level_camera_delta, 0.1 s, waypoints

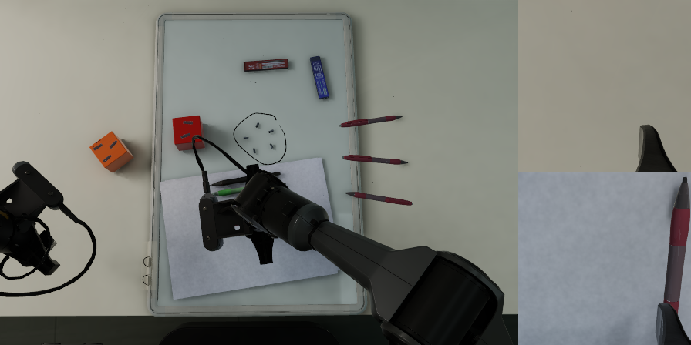R 7 805 80, -1 100 2, -14 -2 99, 21. L -343 741 44, 1 100 -1, 75 -1 -66, 40. Camera 865, 1 98 20, 100 -1 0

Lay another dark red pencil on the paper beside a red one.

R556487509499508504507 L499501500500501501499
